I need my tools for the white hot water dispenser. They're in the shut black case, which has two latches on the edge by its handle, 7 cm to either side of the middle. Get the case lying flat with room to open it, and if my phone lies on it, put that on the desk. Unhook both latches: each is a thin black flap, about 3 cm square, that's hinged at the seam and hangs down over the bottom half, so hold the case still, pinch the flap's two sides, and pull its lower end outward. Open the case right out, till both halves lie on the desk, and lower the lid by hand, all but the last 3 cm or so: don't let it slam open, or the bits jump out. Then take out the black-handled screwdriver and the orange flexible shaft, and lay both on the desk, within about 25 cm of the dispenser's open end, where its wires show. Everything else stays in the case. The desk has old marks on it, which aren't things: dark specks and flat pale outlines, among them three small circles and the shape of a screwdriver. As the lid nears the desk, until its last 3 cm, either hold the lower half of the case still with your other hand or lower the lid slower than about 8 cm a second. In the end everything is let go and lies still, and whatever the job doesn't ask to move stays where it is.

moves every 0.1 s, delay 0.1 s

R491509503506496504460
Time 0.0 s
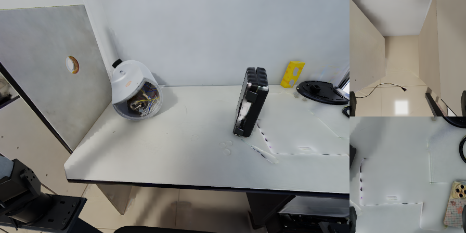C540 R621528331504589546599502487098 L371528359501587550600504492098

R483518505511493508460
R475523507516489511460
R472517512522487512471
R471512517525485511480
R471511519526484511494
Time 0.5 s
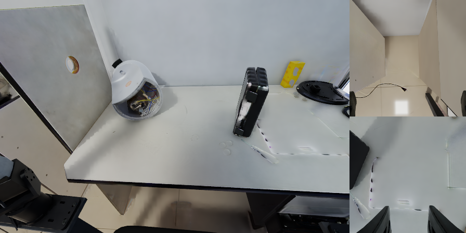C540 R615540330491584554599514495033 L371528359501587550600504492098

R470509519526482510500
R471508518527482509500
R471506517527481508500
R471505515527480508500
R471504514527480507500
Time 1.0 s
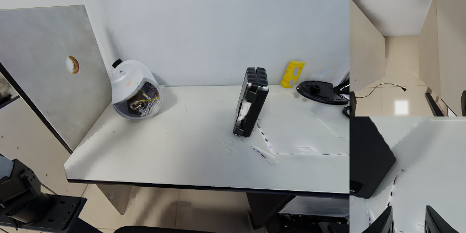C540 R605551332470567568595526517030 L371528359501587550600504492098

R471504512527479506500
R471504510527478505500
R471502509527477505500
R471503506527477504500
R470505504526476504500
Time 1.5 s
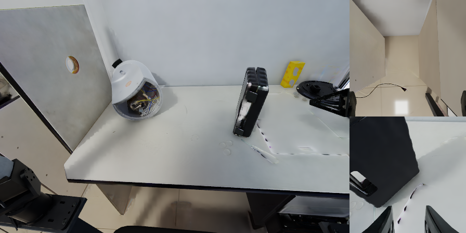C540 R597561334449546573586528542030 L371528359501587550600504492098

R468506501525475503500
R467506499525474502500
R469504497525475501500
R472503496523478501500
R476499495521481500500
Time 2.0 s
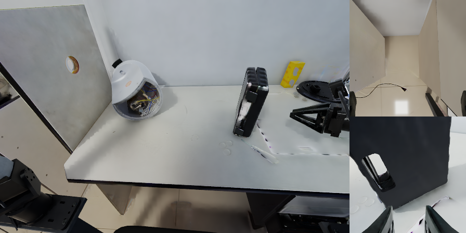C540 R587572334429529564570524567030 L371528359501587550600504492098

R483493496518486500500
R486493496515488500500
R487497495513489500500
R486502493509489500500
R487503492508490500500
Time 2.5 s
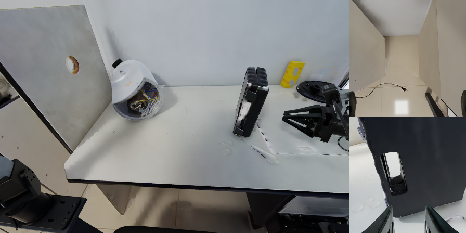C540 R582573333420519557560513579030 L371528359501587550600504492098

R489501493508491500500
R489502493507491500500
R489504493506491500500
R490503493505492500500
R492502494504494500500
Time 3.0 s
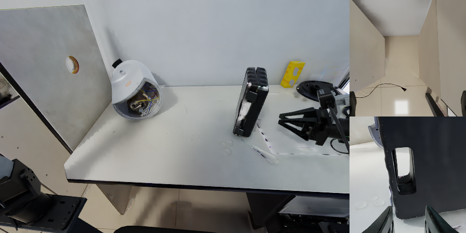C540 R580575332416516552554508584030 L371528359501587550600504492098

R494500494503496501500
R495500495502496501500
R495500495500497501500
R495500495500497501500
R496500495499497501500
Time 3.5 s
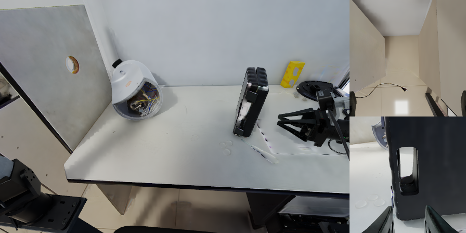C540 R579576332415514551552504585030 L371528359501587550600504492098

R497500496
R498501497
R498501498
hold
hold
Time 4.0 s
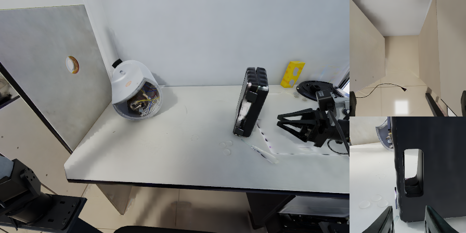C540 R578575331414513549550504587030 L371528359501587550600504492098

hold
hold
hold
hold
hold
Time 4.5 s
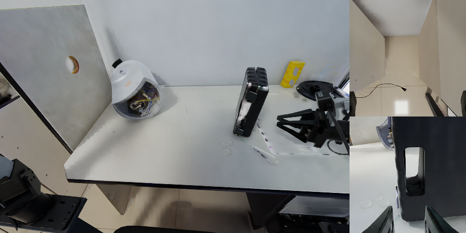C540 R578576331414514548549506587030 L371528359501587550600504492098

R486498505502494502500
R473497509503489505500
R476496509503490505500
R480491514506495503500
R482486516509499501500
R485489515507500500500
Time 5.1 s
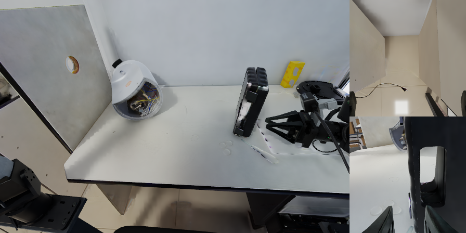C540 R569577331408511538539510592030 L371528359501587550600504492098

R487495517504502500500
R490496518503504500500
R488498518503504500500
R493499515503504500500
R495499514502504500500
